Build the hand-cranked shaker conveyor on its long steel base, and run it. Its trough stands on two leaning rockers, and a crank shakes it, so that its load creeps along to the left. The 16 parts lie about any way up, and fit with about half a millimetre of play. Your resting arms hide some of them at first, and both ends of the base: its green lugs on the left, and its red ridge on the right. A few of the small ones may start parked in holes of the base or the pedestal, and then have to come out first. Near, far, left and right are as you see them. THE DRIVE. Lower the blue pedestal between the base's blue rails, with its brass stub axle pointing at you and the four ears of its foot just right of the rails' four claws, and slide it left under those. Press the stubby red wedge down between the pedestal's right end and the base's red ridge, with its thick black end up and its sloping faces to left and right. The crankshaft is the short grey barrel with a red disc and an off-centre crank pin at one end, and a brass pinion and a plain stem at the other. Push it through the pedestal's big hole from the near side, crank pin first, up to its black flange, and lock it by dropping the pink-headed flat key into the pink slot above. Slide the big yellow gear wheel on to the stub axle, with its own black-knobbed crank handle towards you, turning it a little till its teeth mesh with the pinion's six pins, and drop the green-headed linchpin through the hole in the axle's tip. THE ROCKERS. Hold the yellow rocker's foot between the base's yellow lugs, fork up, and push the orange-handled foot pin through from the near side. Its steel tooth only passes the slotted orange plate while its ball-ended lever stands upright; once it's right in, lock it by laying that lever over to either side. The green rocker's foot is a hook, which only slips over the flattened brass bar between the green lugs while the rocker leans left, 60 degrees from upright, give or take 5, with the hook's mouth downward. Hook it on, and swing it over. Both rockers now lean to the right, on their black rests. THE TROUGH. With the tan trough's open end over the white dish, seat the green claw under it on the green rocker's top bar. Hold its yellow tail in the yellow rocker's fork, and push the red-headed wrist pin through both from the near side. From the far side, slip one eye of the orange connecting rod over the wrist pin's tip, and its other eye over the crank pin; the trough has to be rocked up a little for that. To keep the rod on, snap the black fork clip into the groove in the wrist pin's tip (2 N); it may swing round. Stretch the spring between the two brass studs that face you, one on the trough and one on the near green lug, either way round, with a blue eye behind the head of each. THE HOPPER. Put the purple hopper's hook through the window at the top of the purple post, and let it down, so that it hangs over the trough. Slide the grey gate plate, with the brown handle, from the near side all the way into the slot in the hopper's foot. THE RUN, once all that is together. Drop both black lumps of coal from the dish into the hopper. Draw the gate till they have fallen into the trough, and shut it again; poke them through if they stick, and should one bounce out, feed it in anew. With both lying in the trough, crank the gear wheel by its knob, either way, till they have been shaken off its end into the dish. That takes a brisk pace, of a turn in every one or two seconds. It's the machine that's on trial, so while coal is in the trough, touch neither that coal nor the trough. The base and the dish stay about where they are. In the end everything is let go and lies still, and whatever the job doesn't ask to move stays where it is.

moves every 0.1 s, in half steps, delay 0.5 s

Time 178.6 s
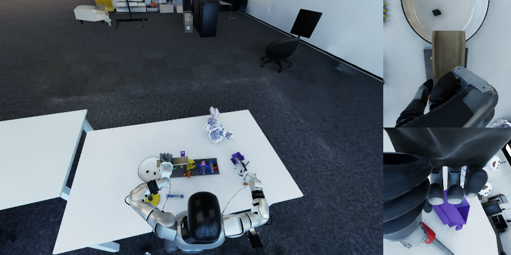C548 R590745377555573540572483433026e585710303 L469715373503598519493481598042e440692316

R506520506
R504514505
R502510501
R498506499
R497502501
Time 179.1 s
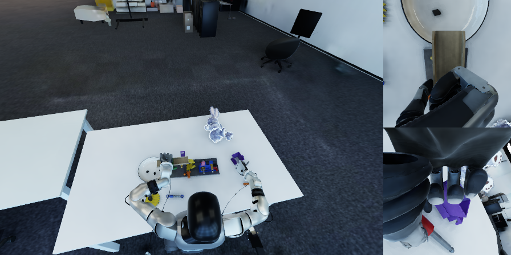C548 R592748378555573539572482433026e585709304 L469715373503598519493481598042e440692316

R497504501
R496504500
hold
hold
hold
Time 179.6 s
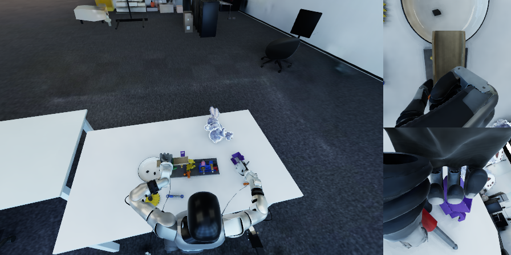C548 R592749379555574539572483432026e584709305 L469715373503598519493481598042e440692316

R498502499500500500494
R498504499500500500494
R500504500
R502502501
R503502499500500500481
R503504499500500500481
R502502501500500500488
R503502499500500500488e504492502
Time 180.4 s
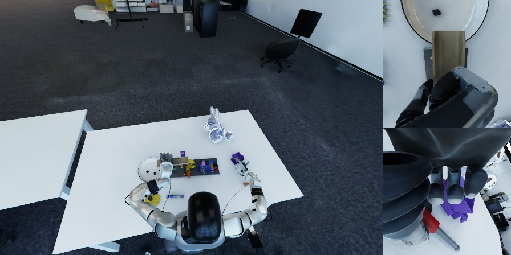C548 R592749379555574539572483432021e584710306 L469715373503598519493481598042e440692316

R501502498500500500488e504490502
R499488497
R498476499
R498454499
R499438502
